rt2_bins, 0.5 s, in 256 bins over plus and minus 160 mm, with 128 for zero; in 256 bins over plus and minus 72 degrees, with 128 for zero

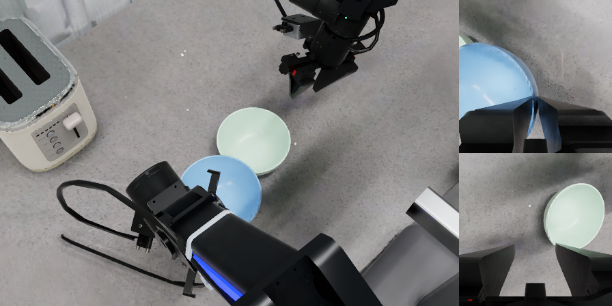R 315 -115 115, 8 32 -94, 27 91 33, 50. L 251 172 114, 14 -30 -94, -48 82 -33, 7. Camera 41 347 943, 31 -31 -90, -71 -70 0

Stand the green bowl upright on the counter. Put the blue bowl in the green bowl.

0 128 128 128 128 128 128 117 152 85 126 128 128 117 255
